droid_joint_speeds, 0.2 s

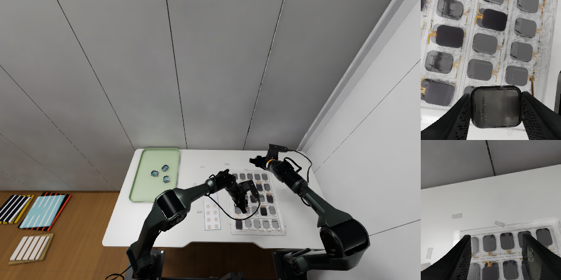R joints 17 89 -64 -19 29 38, 415 -211 250, 69 9 -72, -6 -98 -18, 45. L joints -51 121 -91 -26 48 39, 243 -122 137, -7 -47 -88, -96 -20 18, 42. Camera -78 52 977, 65 0 -76, 1 -100 1

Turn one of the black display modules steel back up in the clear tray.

[0.02, 0.19, -0.13, 0.16, 0.25, -0.12, 0.54, -0.12, 0.25, -0.17, 0.19, -0.08, 0.11, 0.65]
